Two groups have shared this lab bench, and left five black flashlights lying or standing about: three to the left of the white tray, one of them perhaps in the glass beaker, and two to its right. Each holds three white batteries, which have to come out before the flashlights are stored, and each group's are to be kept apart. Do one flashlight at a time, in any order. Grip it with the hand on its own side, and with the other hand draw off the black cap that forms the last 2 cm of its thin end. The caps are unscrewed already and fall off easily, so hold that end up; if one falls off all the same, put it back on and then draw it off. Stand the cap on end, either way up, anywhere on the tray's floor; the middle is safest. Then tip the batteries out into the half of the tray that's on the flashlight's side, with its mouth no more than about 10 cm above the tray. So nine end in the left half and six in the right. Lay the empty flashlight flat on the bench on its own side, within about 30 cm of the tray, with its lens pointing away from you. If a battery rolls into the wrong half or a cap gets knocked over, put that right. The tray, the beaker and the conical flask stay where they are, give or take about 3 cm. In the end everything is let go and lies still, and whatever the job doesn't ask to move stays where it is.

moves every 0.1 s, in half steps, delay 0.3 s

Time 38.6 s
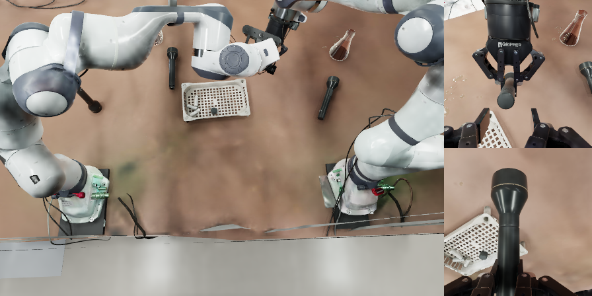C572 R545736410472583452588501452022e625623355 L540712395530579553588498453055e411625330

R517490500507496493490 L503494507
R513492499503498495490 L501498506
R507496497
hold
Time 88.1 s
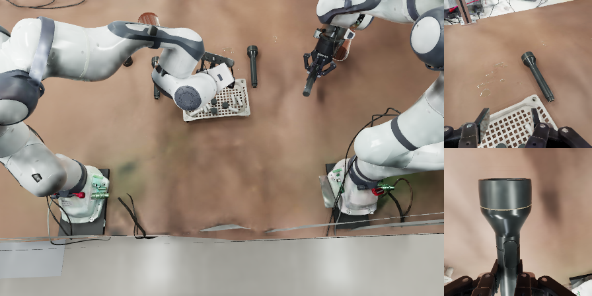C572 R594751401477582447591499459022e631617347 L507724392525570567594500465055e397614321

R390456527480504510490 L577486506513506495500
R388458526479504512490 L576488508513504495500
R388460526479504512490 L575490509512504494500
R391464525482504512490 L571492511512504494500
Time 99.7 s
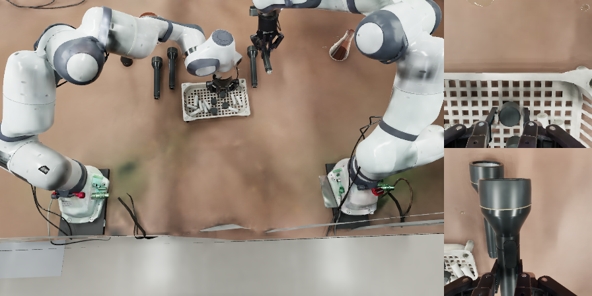C572 R550750428504592460600500510022e611637366 L505773397499600498600501509037e410647357

R438508490508502499490 L457396491
R459508495507502497490 L453414486
R452512498510502497490 L441420482489486502522
R443516501512504497490 L437428482479474502522
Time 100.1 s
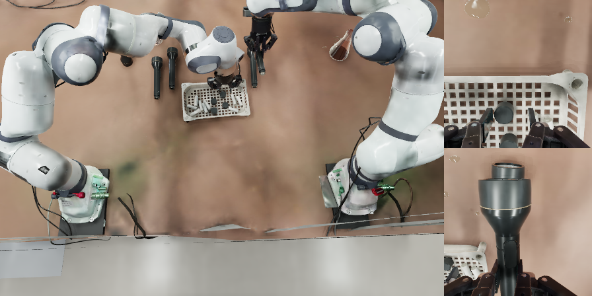C572 R542750427503593464599501511022e608637366 L507767399501600501600499509047e409645356

R428522500516504499490 L428426483471464499519
R418526498517504497490 L424420490468456497510
R415534495518502498490 L418420491467452494500
R415538498521502498490 L415420488469452492500
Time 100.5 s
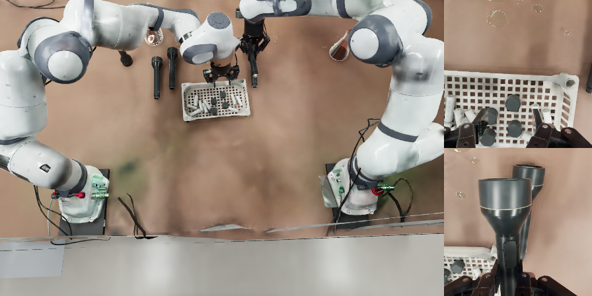C572 R535750426502595468599501511022e605637364 L504756400502600498599498517063e404638354

R418542501526504499490 L410426485469450492500
R423546501530504499490 L408430481470450493500
R442542502532504501490 L402436482471450492500
R462536502534504500490 L399440479473450490500
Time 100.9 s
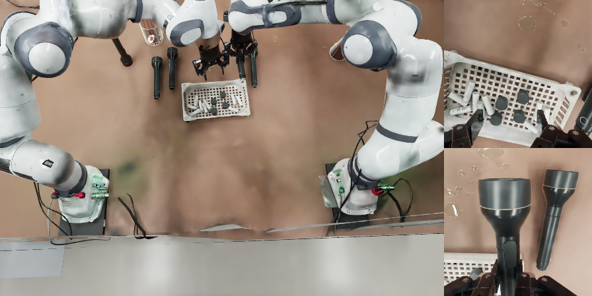C572 R522753425501598478599501511022e601638362 L496745403510598484592497539069e396633354

R483524503530504499490 L394446480475452487500
R500510503528504498490 L391452483476452485500
R516496502526504499490 L389460487479454485500
R523488502524504498490 L389468490483456483500
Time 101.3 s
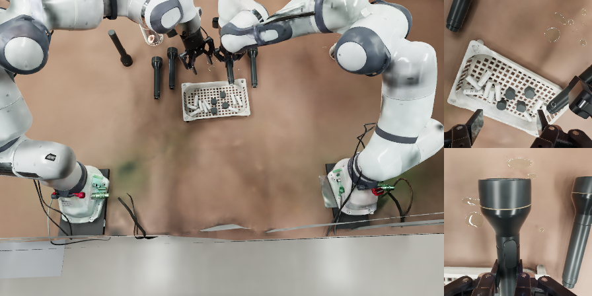C572 R512758424499600494599502511022e596638360 L485736406522594474579498561069e386626351

R528482498524504498490 L389476490486458482500
R528480495523504499490 L391482488487460483500
R527480493523502499490 L391488488490462483500
R527478493524502500490 L392490489492462484500
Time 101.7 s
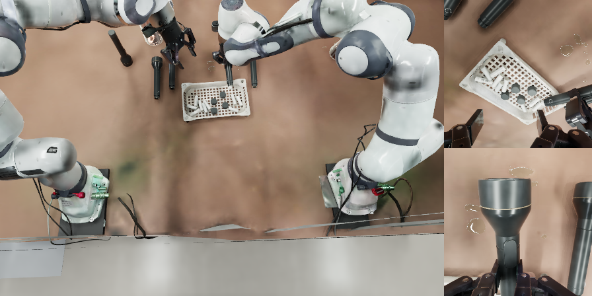C572 R512759424498600506599501511022e596635356 L471729408538588470562500579069e377620344

R527474490527502500490 L391494491493462485500
R525470489530504499490 L391496491493462485500
R523460485532504501490 L389498490496464485500
R518452481534504500490 L389500490494464484500
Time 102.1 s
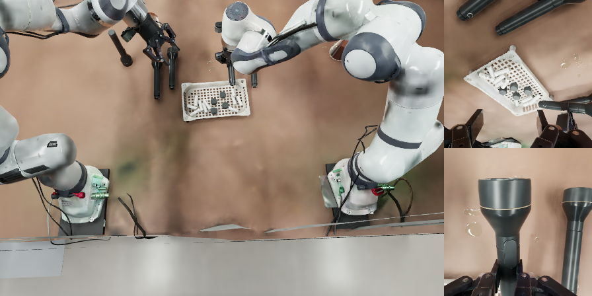C572 R514757424497598517599501511022e597630351 L457727411553581473545500589069e372615336

R514442483532502501490 L388500488494466484500
R511434488528502503490 L391500488494466484500
R532450493506504502490 L392500489496468482500
R556468501487506498490 L397500490497468480500
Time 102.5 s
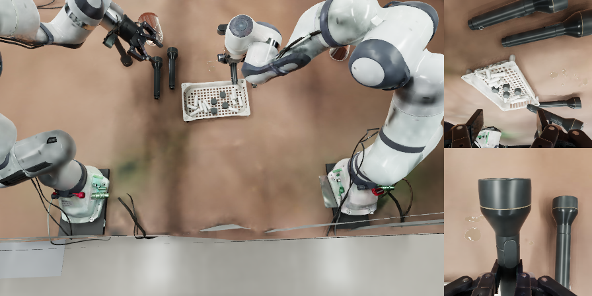C572 R517752423497594533599500511022e598625345 L443726414564574482527500596069e370612330

R580490506471506496490 L399498489498468482500
R591506506463504493490 L401498490500466480500
R593516505460502494490 L401498490500466480500
R587524499460502494490 L403498492501466478500
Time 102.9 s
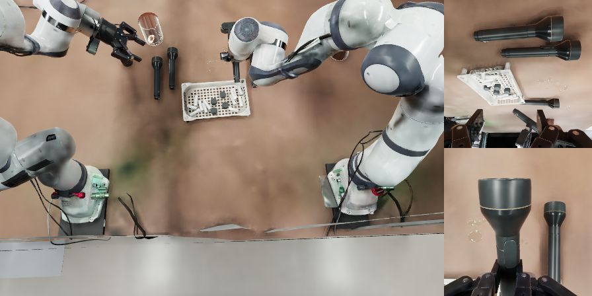C572 R520745422496593536600501509022e601620339 L427726417573568493510500599069e368610326

R581530494462500495490 L401498493502466480500
R575534492464500496490 L403498494502466480500
R570540491462500498490 L406496497504466478500
R565548492464500499490 L408496498505466479500
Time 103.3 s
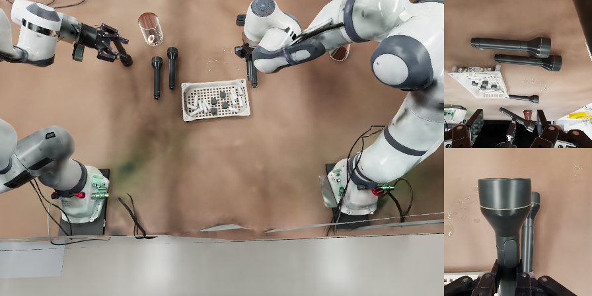C572 R535747424499598519600500506022e607619341 L413726420580560506493500600069e366609324

R557558496464502499490 L410498499506466477500
R550568499467502498490 L410500502506466477500
R536578501468500499490 L410502505508466479500
R524584505470500501490 L413506509509466477500
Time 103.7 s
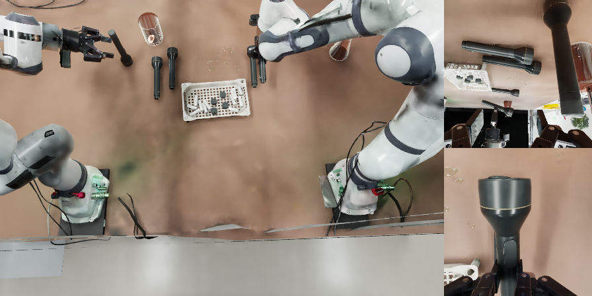C572 R548752423500600503600499505022e610619345 L398726423583552520476500597069e362610323

R508584506476500502490 L421514517509466477500
R497582508482500502490 L431524524512466477500
R487568508486500502490 L467534528510474480500
R481554509490500503490 L501542530508482486500
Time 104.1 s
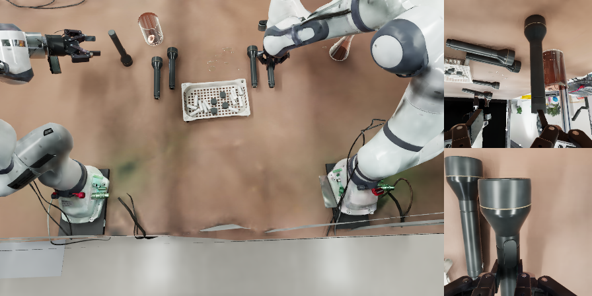C572 R557762422502600491600499504022e611623351 L383726426582544536460500591069e358610324

R479536512493500503490 L526542529505490489500
R480522515495500504490 L535538530503494495500
R481514513 L535534527
R481510513 L530530524
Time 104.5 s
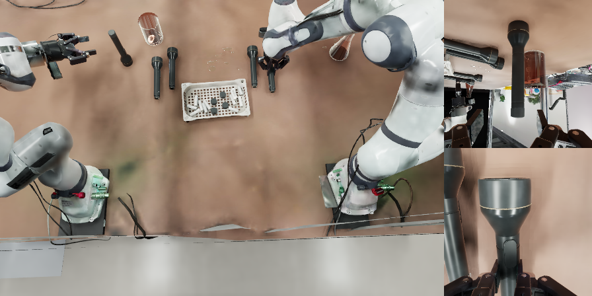C572 R559771421502599485600498504022e610628357 L378730430580536548449500586069e353613328

R482510512495500504525 L518522516
R483512510495500504525 L509516509
R487486508496500502525 L502512504
R493462503496500502516 L499510502
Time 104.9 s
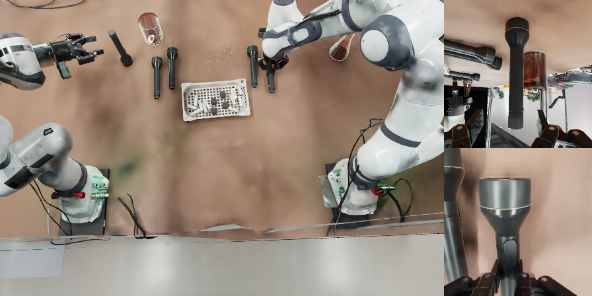C572 R558772422502599485600498504022e609629358 L383734433581535548449501586069e351615332

R498458499496500499506 L500508500
R502446494 L500506497
R507440490 L499502494
R509438487 L499500494
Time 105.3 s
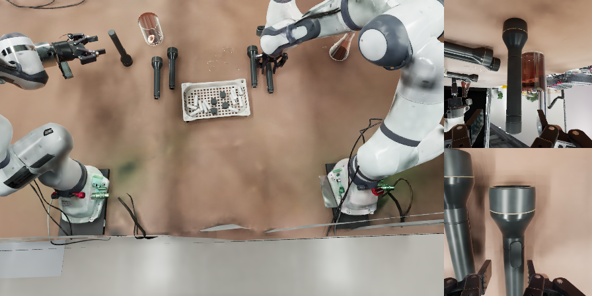C572 R556771424500599485600500504047e609629359 L383735434580535549448500585069e350616334

R510442485 L497500493
R510448485 L499500494
R512458484 L498498496
R512464484
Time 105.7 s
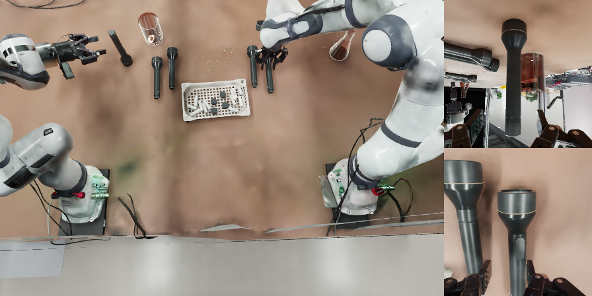C572 R555764425500599484600500504047e610627357 L384736435580534550447500585069e350616334

R512466484
R512468484
R512466484
R510472485
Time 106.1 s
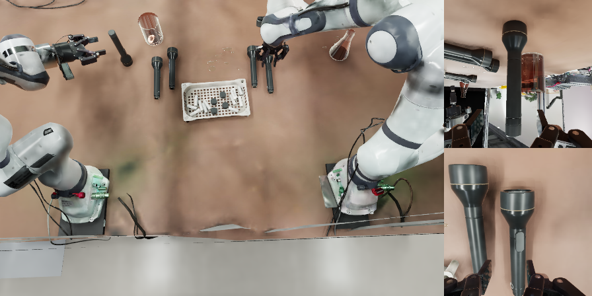C572 R555760425500599484600500504047e611625354 L383736434580534550447500585069e349616334

R510476485
R510482485
R510486485
R512488487
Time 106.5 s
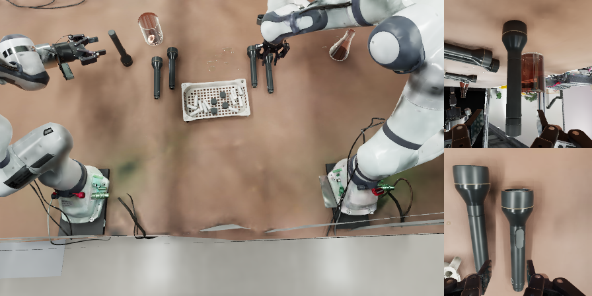C572 R555757425500599484600500504047e612624353 L383736434580534550447500585069e349616334

R512488487
R511488488
R508490489
R506494492
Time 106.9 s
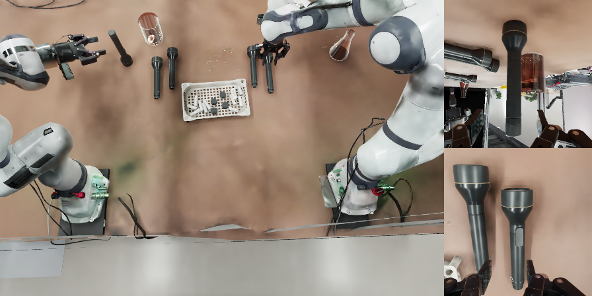C572 R556756424501599483600500504047e612624353 L383736434579534550447500585069e350616334

R503498492
R503502495
hold
hold
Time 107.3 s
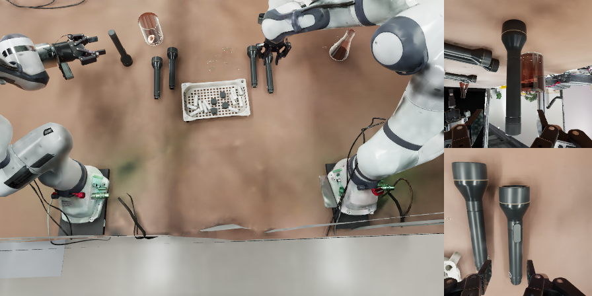C572 R556755423501599483600500504047e612623352 L383736434579535550447500585069e350616333

R498502503
R497500505
R497500505
R497500505
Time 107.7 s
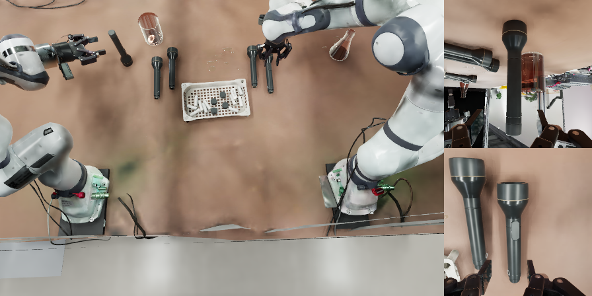C572 R557755423501598483600499504047e612623351 L383736434579535550447500585069e350616333

R497500505
R497500505
R497500505
R497500505
R498500503
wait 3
R482490494507496500508 L515514510
R467478488512494501508 L530526524
R452468481517490500506 L546540535
R449460471520488500500 L558554546
R453460466521488498500 L559564555
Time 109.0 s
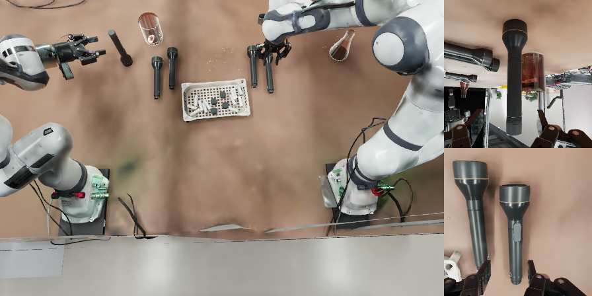C572 R555754423500599484600500505052e612622351 L384735434580534550447500585069e350616334

R457460464522490496500 L557566558
R460462466521492495500 L545562554
R460464466521492495500 L535556550
R459464468521492495500 L521544540
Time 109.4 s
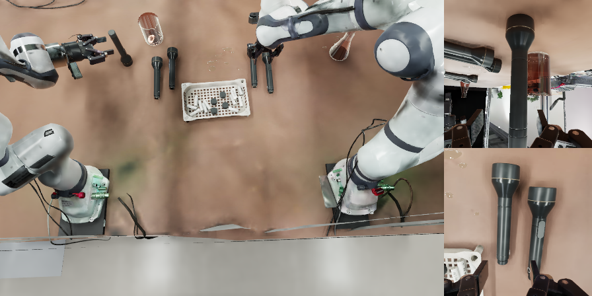C572 R545749421498600492599503511055e611620347 L391739437580534549448502585069e350618338

R458466470520492497500 L509534531
R458466470521492498500 L503528527
R458466470520492500500 L501524523
R458468470520492500500 L500522520502496504460
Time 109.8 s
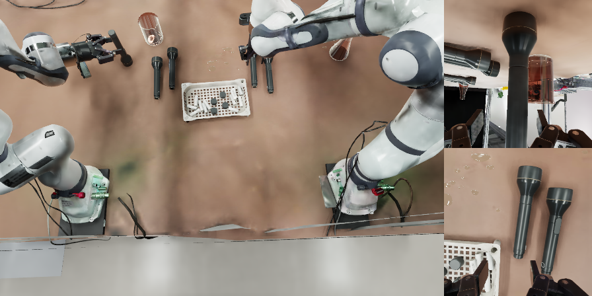C572 R536743416498600500599502517055e610617341 L397744441581534548448502585069e348622343

R456468469518494498500 L502522518502498504460
R455468470518494498500 L504520515503498502460
R452468471518494498500 L503516512502500501460
R451468472520494500500 L501510508502500501460
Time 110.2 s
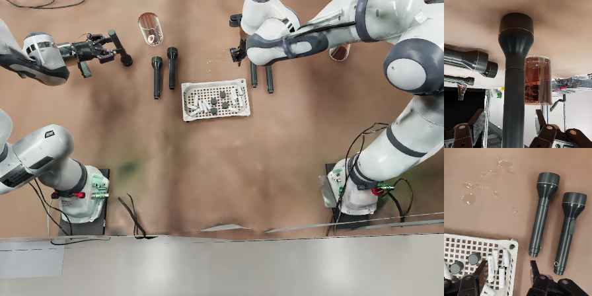C572 R528737412496600508598502522055e610616337 L396744442580534549447502585061e347622344

R450468474519494501500 L499502504500500500463
R450468474519492501500 L501468498499502502471
R449468475517492500500 L507438493499506502479
R448468477517494500500 L520414480495518506479
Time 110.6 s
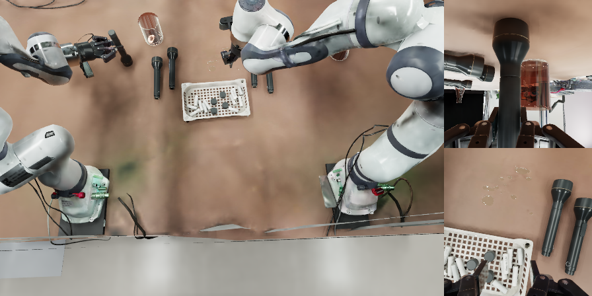C572 R519732408494599516597502526055e609614333 L397747444580534550447500585025e347624346

R444468479516494502500 L533396465492530511479
R458478487514496500500 L527410463492526511490
R457478489514496500500 L534422453491532513490
R453478486516496502500 L540438440490540515490
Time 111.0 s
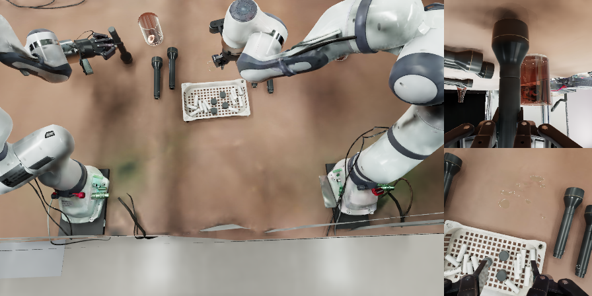C572 R511727403492597522595501530055e608614331 L398743444581535547450499587022e348623345

R443474484516494504500 L549454429487548518490
R436472479516494504500 L550462430487550518490
R434472479516494504500 L552470431488550521490
R431474480516494504500 L551474433488550521490
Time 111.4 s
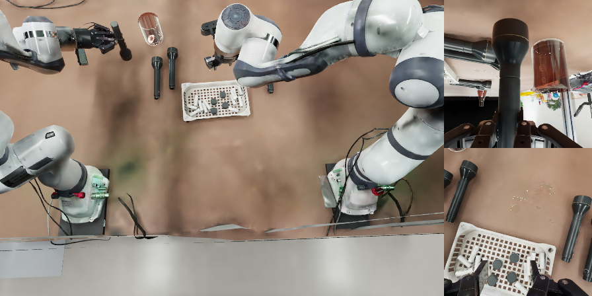C572 R504723400489596528594501534055e607614329 L404734441584543532466497594022e354618339

R430476481516492504500 L549480432489550522490
R426480484515492503500 L546482432491550523490
R423484484515492503500 L546486432493550524490
R422488486515494503500 L543488433494550523490
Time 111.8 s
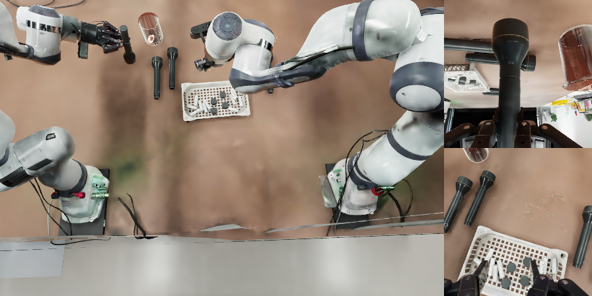C572 R495718396485593534593501538055e606614328 L413732433585552510491496600022e357617338

R421490487516494504500 L543490433495550524490
R419492489516494504500 L541492433495550524490
R418494488515494506500 L539494435497550525490
R417494489514492505500 L539496435499550526490
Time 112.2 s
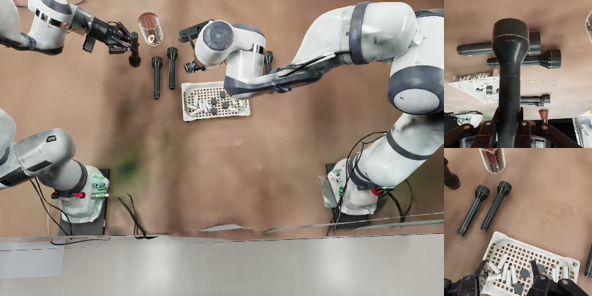C572 R485713392481590539591501542055e603615327 L422732426578561489517496599022e361616339

R417496492514492505500 L537498435500550524490
R417498495515492506500 L535500437500550524490
R421502497515494506500 L534502438502550524490
R424506500514494505500 L532504442502548524490
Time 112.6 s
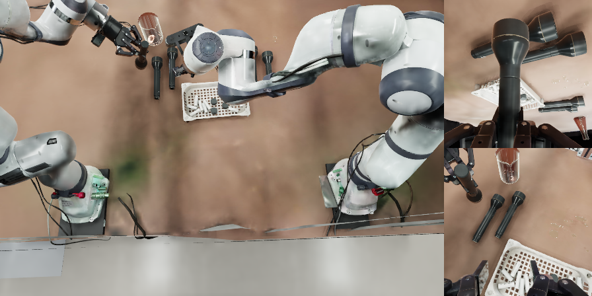C572 R475710389476586544589501546055e599616328 L430732418566570473542495591022e365616340

R442510505510496503500 L514500456499534519490
R447512509509498504500 L509500460499530519490
R453514511510498503500 L502500462500528517490
R457514508510498503500 L498500464500526517490
